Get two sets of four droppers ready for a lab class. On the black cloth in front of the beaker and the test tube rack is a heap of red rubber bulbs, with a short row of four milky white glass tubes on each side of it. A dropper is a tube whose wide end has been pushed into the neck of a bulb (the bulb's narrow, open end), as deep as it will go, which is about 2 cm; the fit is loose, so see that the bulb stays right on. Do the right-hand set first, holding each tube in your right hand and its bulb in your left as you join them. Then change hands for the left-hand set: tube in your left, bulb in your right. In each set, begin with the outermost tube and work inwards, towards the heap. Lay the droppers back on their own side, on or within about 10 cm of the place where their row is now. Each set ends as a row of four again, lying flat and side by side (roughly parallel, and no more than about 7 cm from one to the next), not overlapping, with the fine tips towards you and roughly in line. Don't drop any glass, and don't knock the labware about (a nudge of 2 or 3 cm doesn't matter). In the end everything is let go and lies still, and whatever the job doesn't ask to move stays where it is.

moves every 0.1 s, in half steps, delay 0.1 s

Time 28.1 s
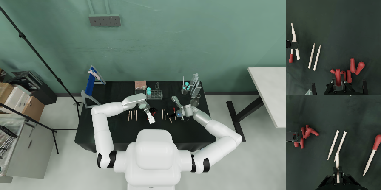C558 R554808384457588519587535536005e629726312 L522808392540591507416540463013e431718351

R509496470488476520496 L560502479508478475490
R508500472490478516496 L550502482508480478490
R506498482493484511496 L534502485505486483490
R503498485492486509496 L525502487506488485490
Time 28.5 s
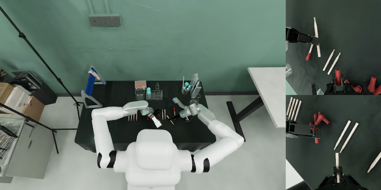C558 R555808378443582504574548547005e629726311 L534808389553583520430556454013e430724349

R499498486493486511496 L524502491508488488490
R500498487493486511496 L521504488507490489490
R500498490494490508496 L520500489505492491490e496530488
R497498497495494504496 L514500491502494493490e497524490
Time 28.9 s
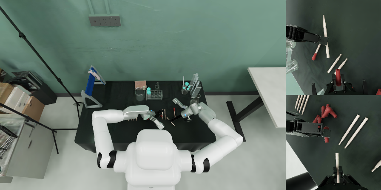C558 R555808375438578494565556551005e628726313 L539808388558577529439564452013e429728348

R493498495497490505496 L509502492504492492490
R494498492494486508496 L509500495508488488490
R494498492492486509496 L512502490508488488490
R492498494492488509496e483492530 L512504490507488489490
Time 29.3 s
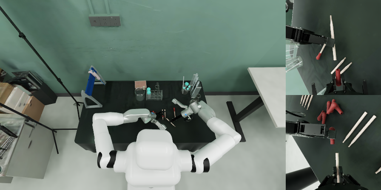C558 R555808373435575486558561553005e627726316 L541808388560571536447570452013e428733346

R496498498497494505496e490490519 L506502492503494495490
R500498503 L504502492
R498496504
hold
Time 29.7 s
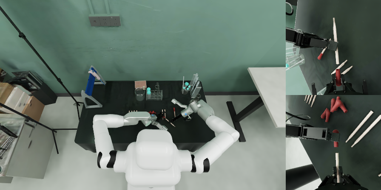C558 R554808372433572481555564554005e625725319 L542808386561568540452572451013e428736344

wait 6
L503500497497498497490
L506502492495494494490
L508502491496496495490
L510502490
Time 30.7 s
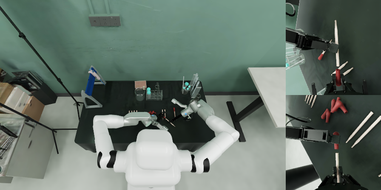C558 R554808372433572481554564554005e625725319 L543808386562567540454573449013e428737344

L508498494
L508498494
L506500495
L506500495
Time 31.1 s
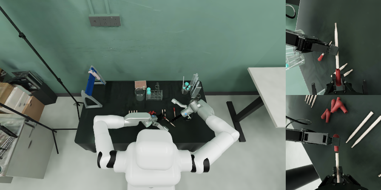C558 R554808372433572481554564554005e625725319 L544809385562567540454573449013e429737344

L506500495
L505500496
L506500495
L506500495
L506498492
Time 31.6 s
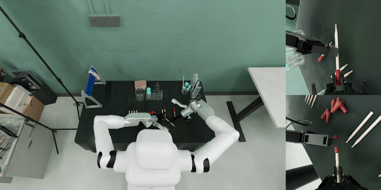C558 R554808372433572481554564554005e625725319 L545809384562567540454573449013e429738344

L508500491
L510500490
L513500487
L511500488
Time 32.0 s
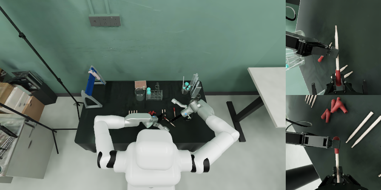C558 R554808372433572481554564554005e625725319 L545809384562567541455573448013e430738344

L508500494
L505500496
L505500496
L505500496
L503500497
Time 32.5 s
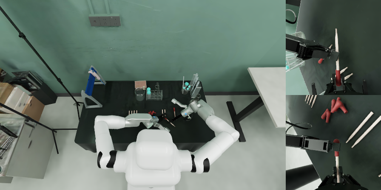C558 R554808372433572481554564554005e625725319 L546809383562567540455573449013e430738344

hold
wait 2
L508500491
L514500486
L517500483
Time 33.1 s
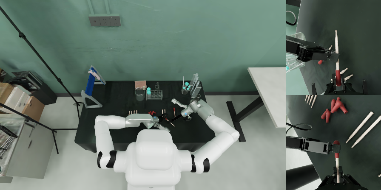C558 R554808372433572481554564554005e625725319 L547809382562567541454573449013e431738344

L517500483
L511498486
L508498488
L506498492500502500508
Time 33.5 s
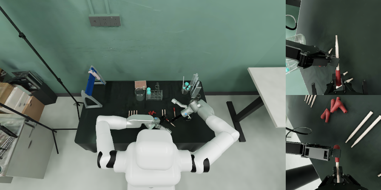C558 R554808372433572481555564554005e625725319 L549809380561567541455573449013e433739344

L505498493
L505498493
L505498493
L505498493
L503498495499502498515
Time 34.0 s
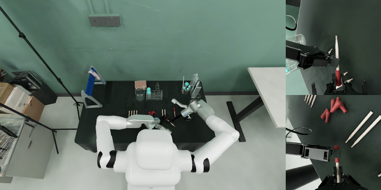C558 R554808372433572481555564554005e625725319 L549809380561567541454573449013e433739344

L503498495499500498515
L498500501500498500510
L494502508
L495502507
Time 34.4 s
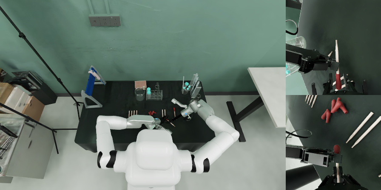C558 R554808372433572482554564554005e625725319 L550808378562567540454573449027e433739344

L495502507
L497502505
L491492495
L486482486
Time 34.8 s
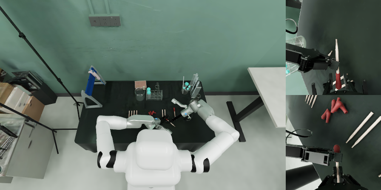C558 R554808372433572482554564554005e625725319 L550808379562567540454573449027e432739344

R510502502509512495496 L470470486494504508500
R519502508518526493496 L456464490489508514500
R524500514521532494496 L449466508488510517500
R523504522521532491496 L449480513488510517500
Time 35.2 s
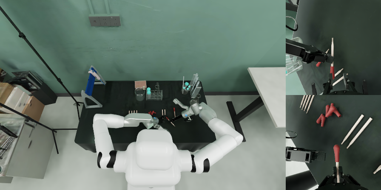C558 R556808375434575496563557553005e629724313 L544804375559574533447566446027e428733345

R518504529520530489496 L452490521490508519490
R518504532518530488496 L454496522490508519490
R516508536517530483496 L459498523490508519493
R513510535516528482496 L461502524490508519500
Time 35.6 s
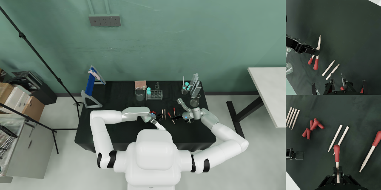C558 R560809382444580522579543544005e633724305 L535802377550584521435553445018e426725347

R509510536512528480496 L466502522491510520500
R510512538509528480496 L471504516491510520500
R502514537505526478496 L474504516491510520500
R502520534501526473496 L474506516491512520500
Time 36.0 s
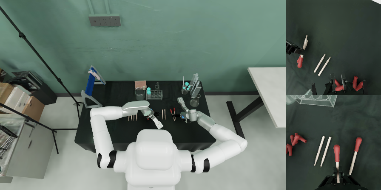C558 R564811391464585539592527528005e632725307 L528803380539591511425539446018e428720350

R495522532497524474496 L477506516491512520500
R496524529495524475496 L476508515492510522500
R499524524493526475496 L479508515494510521500
R497526515488526476496 L479508515494512521500
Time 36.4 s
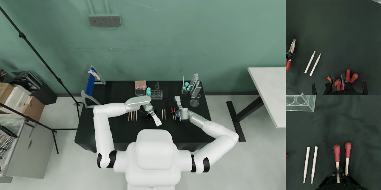C558 R565817397489590541599508509005e626730316 L522805383526597502416523451018e435717352

R493518511494514487496 L476510515492512522500
R494510508 L476512515495512522500
R503508503 L475516517495512522500
R502506499 L475518517495512522500e553482508
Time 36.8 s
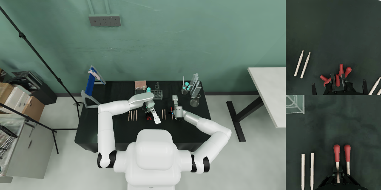C558 R565820399500592539600500500005e620733322 L517807385510599495410507458018e442715354

R500500497499500498514 L486512511497506513500e538478505
R502498499499500498512 L494502508502502506500
R499492496498500501509 L498500504
R501484494
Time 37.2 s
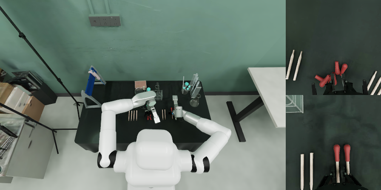C558 R564820398500592538600500500015e620733322 L514809387503600493408500461018e448712355

R495468491
R489454486 Le510482502
R469452487 Le510478502
R464462491499502498500 L495498504
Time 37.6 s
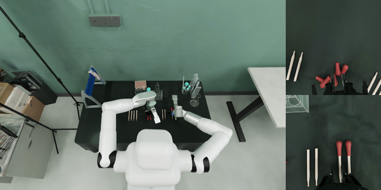C558 R562814396500593538600500500016e621731322 L515809387503600493408500461018e449711355

R471476496
R470486498498500501500
R473492499
R470492498497502500500
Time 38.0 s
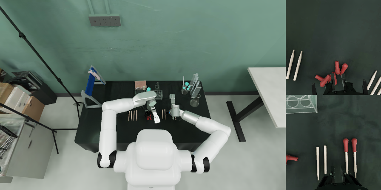C558 R556810394500593536600500499016e619730325 L514809387502600494408500461018e450710355

R479494499 Le508484501
R486494501 Le508484501
R491500502
R488502502
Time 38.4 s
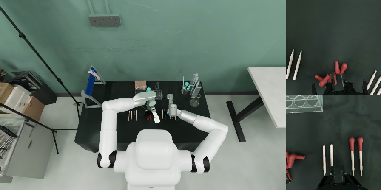C558 R552809394501594535600500498016e616731327 L514809387502600494408500461018e450708355

R487504500497502500500
R486506499
R488506502
R494504499
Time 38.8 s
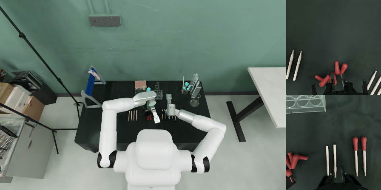C558 R549809394501594534600500497016e614732329 L514809387502600494408500461018e450708355

Re498492504
Re500492503
hold
hold
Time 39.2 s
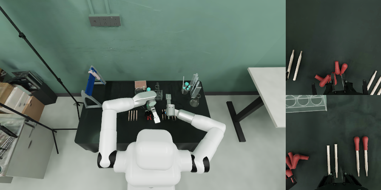C558 R549810394501594534600500497016e613731330 L514809387502600494408500461018e451708355

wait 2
R501512504 L502514499
R500526510 L503530497
R500538510 L500526497
R500540510 L499512498
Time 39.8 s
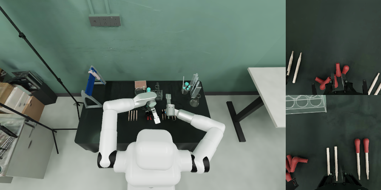C558 R549813396501594535600500497016e613732330 L515812386503600493408500461018e451710355

R500538510 L498518501
R499534508 L500534500501498502500
R498526504 L499540496
R500520503 L500536497
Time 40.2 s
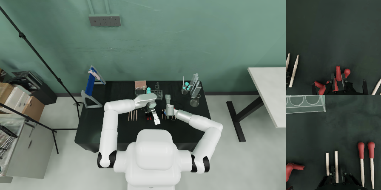C558 R549819398501594535600500497016e610734331 L515817386502600494408500461018e453712355

R500512500 L499526498
R500510500 L499518498
R499508498499500498484 L499516498
R500508497499500498484 L499516498
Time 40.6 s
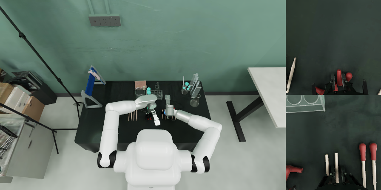C558 R549821399501594535600500497012e610735331 L515820386502600494408500460018e454715355

R499506496498500501492 L497514497500500500482
R500506497 L498506501500500500482e493514498
R502500496 L497506500501500502489e493514498
R502492496 L497504500500498500489
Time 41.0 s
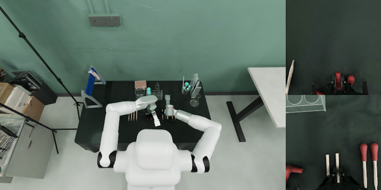C558 R549821399501594534600500497005e610735331 L515822386502600494408499461011e454716355

R502472490499488508496 L497498500500498500489
R500452487501476520496 L497490500
R510450481501474523496 L503470500504494486490
R513458474498474523496 L509452505508486472490
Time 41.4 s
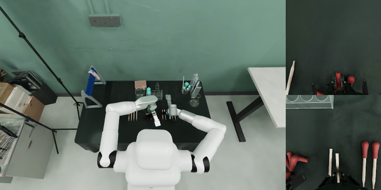C558 R548816396488594533599509508005e615732327 L516821385503600495408501461011e452716355

R512468467496474524496 L512450508510484468490
R512474467498474523496 L521454506512484470490
R512482464495474522496 L528466503513486471490
R510488461492474522496 L534474503513486471490
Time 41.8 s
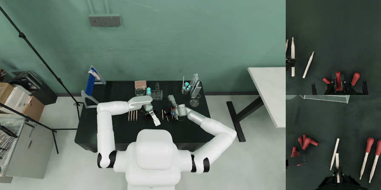C558 R549810389466591525592527528005e624728319 L521812387525597504415524452011e440713354

R512492464491476520496 L534484501513486471490e457526486
R511494466491474520496 L534490498513486471490e459534484
R510496468488474520496 L535496495513484471490
R512500470487476519496 L530498496514486473490
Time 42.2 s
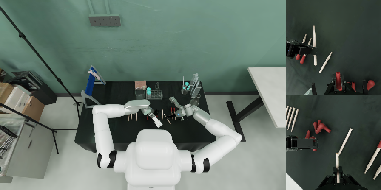C558 R549807381448585511579543543005e628726314 L530808387543588518427546449011e432717351

R509502482492486509496 L515502496507492484490
R504500486494488508496 L509504495507492487490
R498498481492484512496 L514500501510490484490
R503500485492486512496 L513504494509492485490
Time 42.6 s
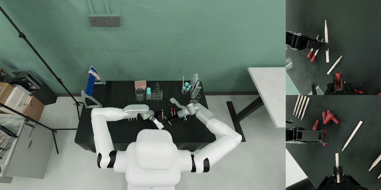C558 R550807376440580498569553550005e628726314 L535808387553580528438559449011e429722349

R501500492495490507496 L506504498505494491490
R498500494497490505496 L503504497506494492490
R494498492494486508496 L506500498510492490490
R494500492492486509496 L508502494510492487490
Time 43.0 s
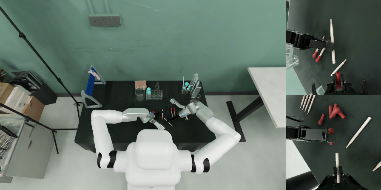C558 R550808373436576489561559553005e626726317 L538808386558573535445567450011e428726348

R493500495492488509496 L508504494508492488490
R496502498495492504496e488492520 L499506496503496495490
Re494490512 L496504498
R500498503 L493502504
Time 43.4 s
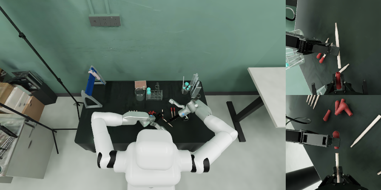C558 R549808372433572481554564554005e624726320 L540808385562568540451573452011e427730346

L494502505
L494502505
L494502505
L494502505
